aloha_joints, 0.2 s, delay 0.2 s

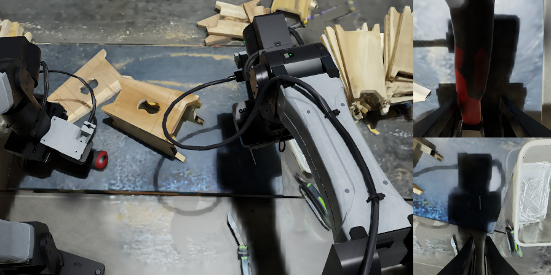R joints 29 97 81 -67 0 -3, 292 -67 151, 11 7 -99, 52 -85 0, 14. L joints 20 84 44 -51 0 110, 204 303 42, -1 0 -100, -100 1 1, 45. Camera -12 -63 832, 37 11 -92, 28 -96 0
[0.343, 1.464, 0.773, -0.891, -0.004, 1.919, 0.46, 0.506, 1.692, 1.409, -1.161, -0.008, -0.046, 0.14]

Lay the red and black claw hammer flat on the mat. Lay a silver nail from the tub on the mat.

[0.342, 1.367, 1.004, -1.203, -0.005, 1.913, 0.46, 0.506, 1.692, 1.409, -1.161, -0.008, -0.046, 0.15]
